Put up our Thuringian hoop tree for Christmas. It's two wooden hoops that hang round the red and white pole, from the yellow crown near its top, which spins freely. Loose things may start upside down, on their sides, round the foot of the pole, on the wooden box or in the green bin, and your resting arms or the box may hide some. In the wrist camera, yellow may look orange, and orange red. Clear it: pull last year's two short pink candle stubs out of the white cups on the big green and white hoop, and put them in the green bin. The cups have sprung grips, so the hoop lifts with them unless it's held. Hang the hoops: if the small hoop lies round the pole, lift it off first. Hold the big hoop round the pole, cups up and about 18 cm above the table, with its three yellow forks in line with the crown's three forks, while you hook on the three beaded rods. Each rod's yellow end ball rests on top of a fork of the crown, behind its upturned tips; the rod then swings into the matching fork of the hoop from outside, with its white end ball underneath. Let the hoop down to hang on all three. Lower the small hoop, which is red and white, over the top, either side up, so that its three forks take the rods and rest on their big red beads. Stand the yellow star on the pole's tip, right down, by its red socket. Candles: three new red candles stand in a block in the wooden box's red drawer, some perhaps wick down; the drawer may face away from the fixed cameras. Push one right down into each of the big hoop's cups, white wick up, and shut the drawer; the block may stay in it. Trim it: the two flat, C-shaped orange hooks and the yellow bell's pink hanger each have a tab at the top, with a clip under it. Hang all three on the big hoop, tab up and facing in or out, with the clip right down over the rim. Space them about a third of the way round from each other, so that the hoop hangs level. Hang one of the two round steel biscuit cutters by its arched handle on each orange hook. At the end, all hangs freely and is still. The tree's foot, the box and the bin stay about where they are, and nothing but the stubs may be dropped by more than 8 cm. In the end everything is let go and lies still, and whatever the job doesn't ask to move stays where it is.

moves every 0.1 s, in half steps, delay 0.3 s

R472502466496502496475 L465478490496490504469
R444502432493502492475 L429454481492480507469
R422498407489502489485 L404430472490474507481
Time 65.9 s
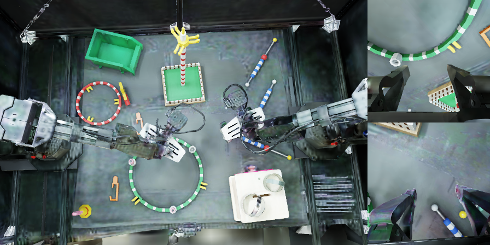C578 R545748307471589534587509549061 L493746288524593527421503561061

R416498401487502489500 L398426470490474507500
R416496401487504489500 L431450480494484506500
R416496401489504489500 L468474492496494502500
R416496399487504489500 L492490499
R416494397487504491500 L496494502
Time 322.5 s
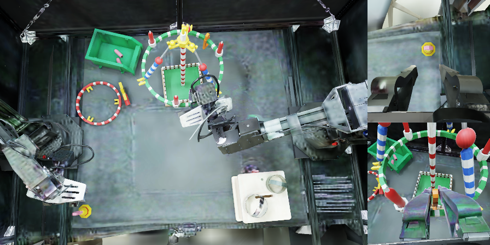C578 R512707319467551579593503537007 L419727237499597475400501507035

R512516495
R510522497
R508524501
R506526500
R506522500
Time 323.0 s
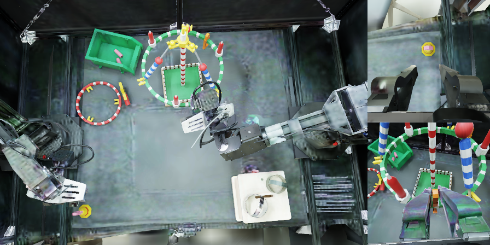C578 R513708316467551579593503537007 L419727237499597475400501507035

R506522500
R508522502
R506522502
R506518502
R508512502
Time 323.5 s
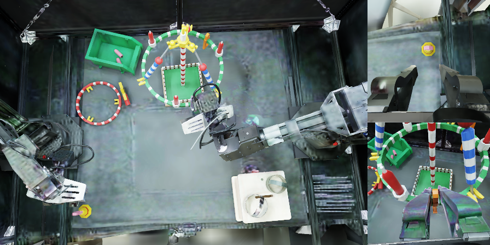C578 R513712316467551579593503537007 L419727237499597475400501507035

R508510502
R508510502
R508510502
R508508502
R506506502
R504504502
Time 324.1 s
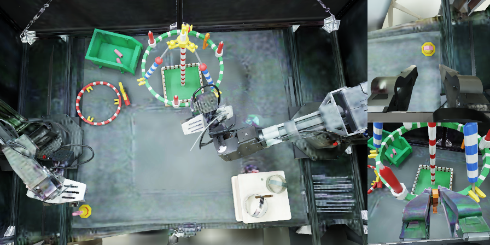C578 R513713316467551579593502537007 L419727237499597475400501507035

hold
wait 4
R502502500498500500520
R500502498498500502520
R500498500500500502515
R498494500
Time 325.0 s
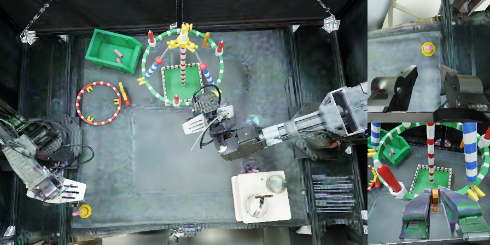C578 R514714317468551579593501537009 L419727237499597475400501507035

R498492502
R498494502
R498494500
R498496498
hold
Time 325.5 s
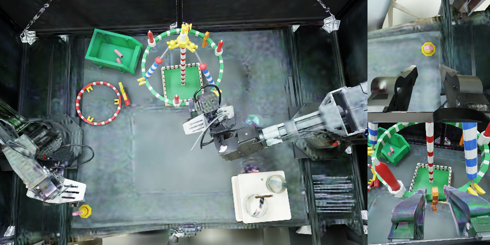C578 R514714317468552579593502537024 L419727237499597475400501507035

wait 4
R507488480
R514476465
R517468449
R517464447
R510476465
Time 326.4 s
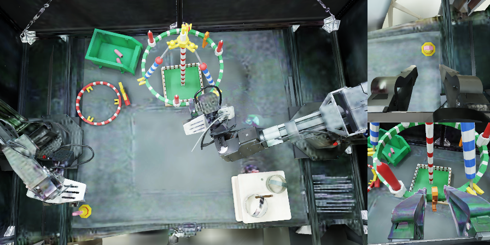C578 R515713315468551580593502537024 L419727237499597475400501507035

R505488484
R500496498
hold
hold
L502518474
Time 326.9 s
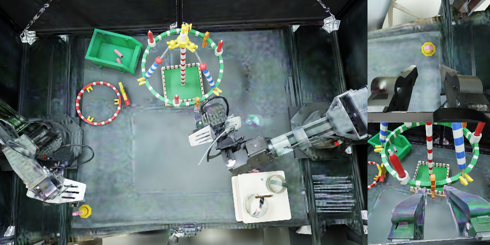C578 R518709308467551579593502537025 L419727237499597475400501507035

L503532454
L501538452
L500540466
L501538480
L501538490
L498530494
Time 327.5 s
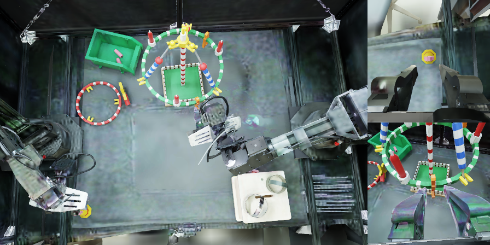C578 R517708308467551579593502537025 L419732230499597475400501507035

L498524496
L498520496
L498520496
L498518496
L496518496
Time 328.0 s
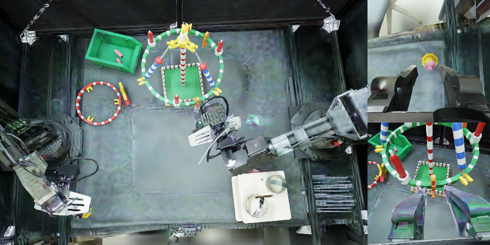C578 R517708308467551579593502537025 L419739228500597475400501507035

L496518496
L498514498
L498508500
hold
hold
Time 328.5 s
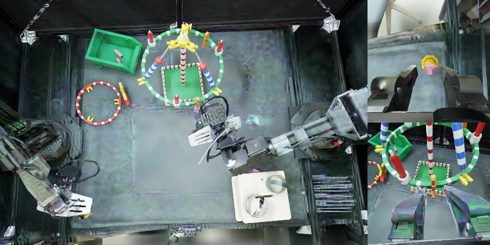C578 R517708308467551579593502537025 L419742227500597475400501506035

hold
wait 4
L500498500500500500465
L500498500500500500465
L500498500500500500479
L500498500500500500479
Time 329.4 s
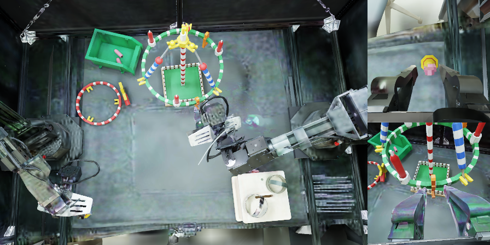C578 R517708308467551579593502537025 L419743227499597475400501506028

L500498500500500498479
hold
hold
hold
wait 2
L502500500500500500514
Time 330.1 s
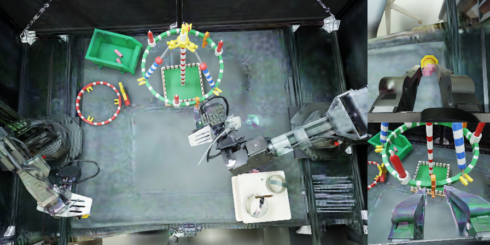C578 R517708308467551579593502537025 L419743227500597475400502507021

L500502500500500500506
hold
hold
hold
hold
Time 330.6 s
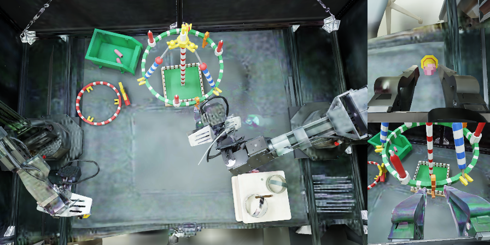C578 R517708308467551579593502537025 L419742227500597475400502507028

hold
L500496500
L500492500
L500492500
L502492498
L504492496
L504494496
L502494496
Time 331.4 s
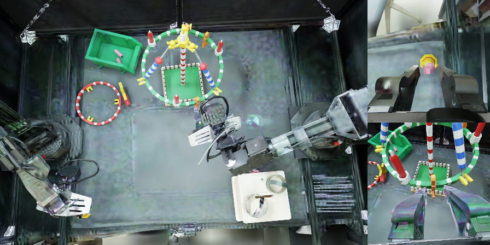C578 R517708308467551579593502537025 L419742228499597476400501507027

L504494496
L504494496
L504494496
L502496496
L502496496
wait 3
L500500500500500500472
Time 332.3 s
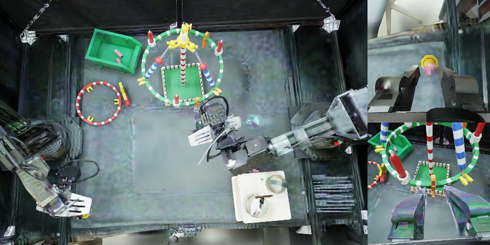C578 R517708308467551579593502537025 L419742227500597475400502507027

L500500500500500500472
L500500500500500502485
L500500500500500502486
L500500500500500500486
hold
hold
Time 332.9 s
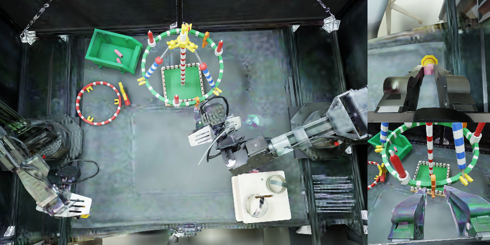C578 R517708308467551579593502537025 L419741227500597475400501507014

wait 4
R486494499502500500500 L500490500
R472488498506498502500 L500480502
R462486500510496503500 L502470502
R458484499510496503500 L502468500
R460484501510498503500 L502470504
R462484502510498503500 L504472506
R464484502510498503500 L509474515
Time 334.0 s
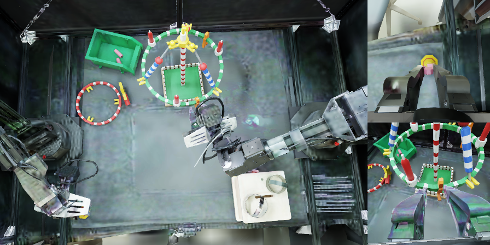C578 R513706307465549580592503539025 L419738227500597475400502508014

R468482500510498503500 L513476519
R468482498510498503500 L515478521502498502490
R470482498510500503500 L513478521
R470484498510500501500 L513480521
R468482496510498501500 L513478521
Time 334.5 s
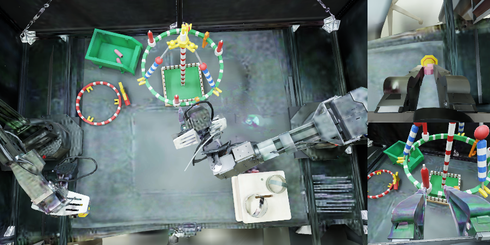C578 R505702306462543582591502541025 L420733229500597476400501507014

R437472506520498505500 L530472560502502502490
R405462514528498508500 L548468601504504504490
R398466532529498510500 L560466630504500506490
R405474540527498510500 L561464640502498506490
R444484531518500505500 L555466640502498506490
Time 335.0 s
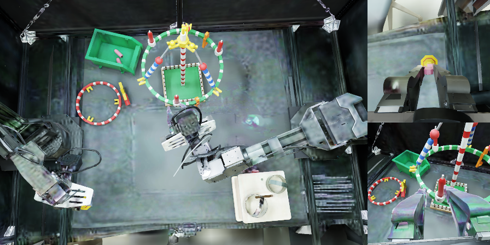C578 R496698305460534585590500543025 L424728238498597477400500510014

R473490516510500503500 L553466640
R492490503 L551466642502500504490
R496494500 L551468643
R498496500 L547470645
R498496500 L545470647500500504490
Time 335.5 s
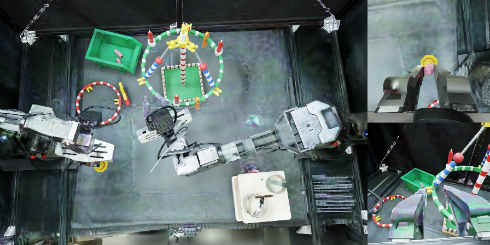C578 R482694311459520589590497543025 L438720268495598479401498511014

L541470649
L537472651498500502490
L535472650
L532474652498500500490
L530474652498500498490
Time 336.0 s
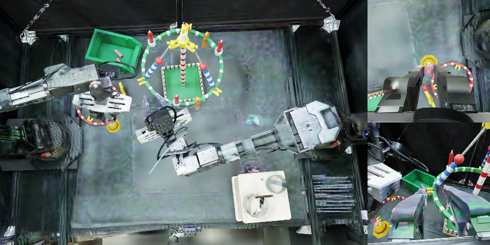C578 R481694311458519589590497543025 L449713300493597479401496513014

L530474652
L526476652498500496490
L524476652498502496490
L512482599
L501488544
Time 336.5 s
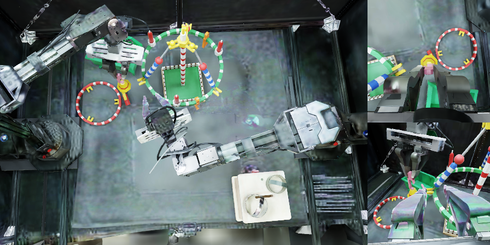C578 R481694311458519589590497543025 L457708336494597476401498514013

L501490508
L502492500
L500492498
L500492498
L500492498
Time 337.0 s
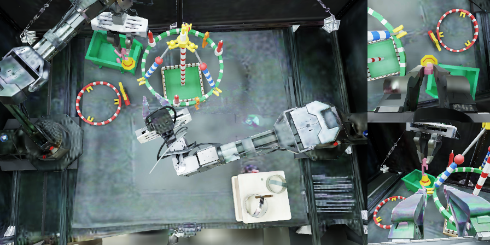C578 R481694311458519589590497543025 L459707349495597475401498513013

L500494498
L500494498
L500494498
L500494498
L498494500
L498496500
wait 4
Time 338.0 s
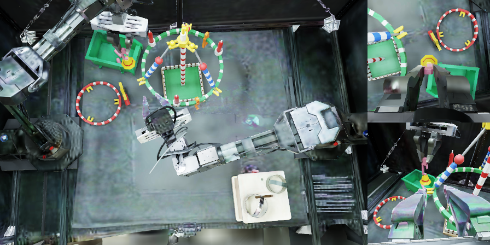C578 R481694311458519589590497543025 L459706349495597476401499514013

L520512495
L541522491500500496490
L553524489
L555524491
L552520495
L546514495
L532512496
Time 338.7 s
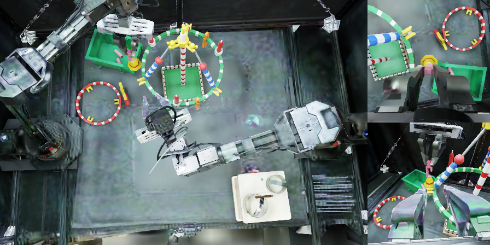C578 R481694311458519589590497543025 L464707348497597477401501514013

L522512497
L516512499
L510518499
L508524499
L506530498
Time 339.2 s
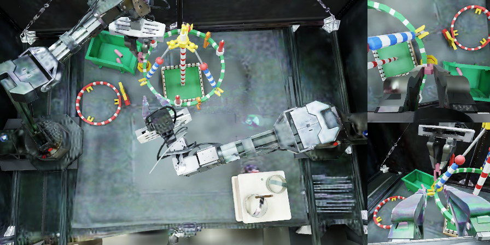C578 R481694311458519589590497543025 L472708347498597478401501514013

L502534496
L500530498496500504490
L500528496
L498530496496502504490
L498528496
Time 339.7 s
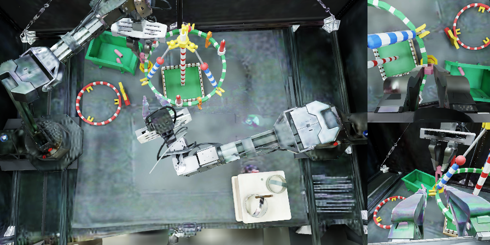C578 R481694311458519589590497543025 L473710347499598478401502514013

L500522496
L500518496
L498518496
L498518496
L498516498
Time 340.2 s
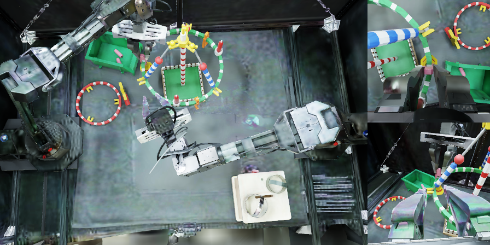C578 R481694311458519589590497543025 L473712347498598478401502514013

L498514498
L500508496
L500506500
hold
hold
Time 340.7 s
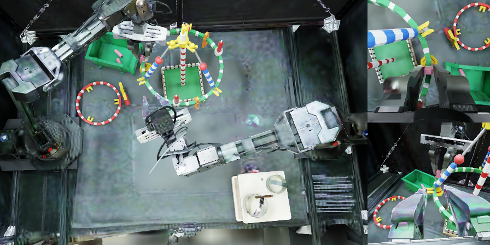C578 R481694311458519589590497543025 L472714347497597477401501515013

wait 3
L500500502500498500520
L498498502500498500520
L498500502500498500516
hold
hold
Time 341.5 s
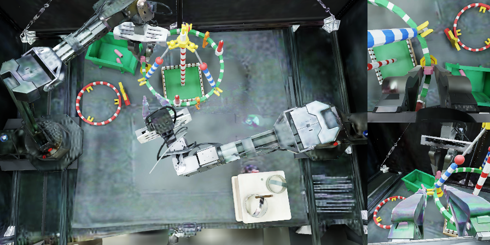C578 R481694311458519589590497543025 L473715347497597476401501515023

hold
hold
hold
hold
hold
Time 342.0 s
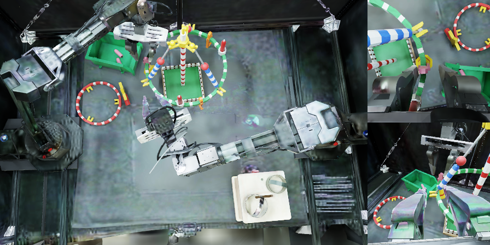C578 R481694311458519589590497543025 L473715347497597476401501515032

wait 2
L500478504
L501456510
L503442516
L505440518
R534508470496494496500 L505458516
R568518438495488492500 L505476508
R598518408493482492500 L504488504
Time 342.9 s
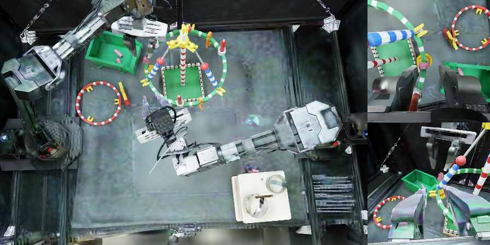C578 R481694311458519589590497543025 L472708348497597476401500515032

R611514397491480491500 L504496502
R617516399491482491500 L504498504
R620516405493484492500 L504498504
R622524407493482490500 L504498504
R622530409493478490500 L504498502
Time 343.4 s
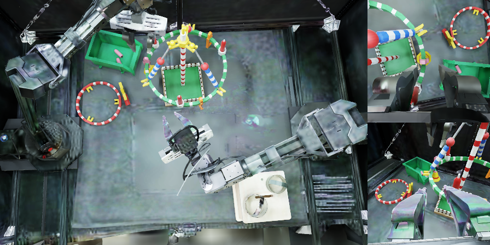C578 R497698296451525583585493552025 L472704349497597476401500515032

R624536414493476488500
R625540418493476488500
R627536420493476488500
R629532422493476490500
R631524424493478490500
